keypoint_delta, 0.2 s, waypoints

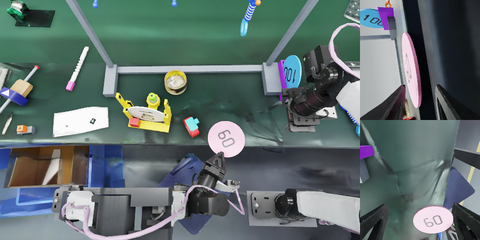R 317 594 198, 1 100 1, 1 1 -100, 75. L 123 710 88, 47 33 82, -16 94 -29, 35. Camera 715, -1 95 30, 100 2 0

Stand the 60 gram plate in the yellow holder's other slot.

R500500500500501503501500494 L510495513505508494508500497
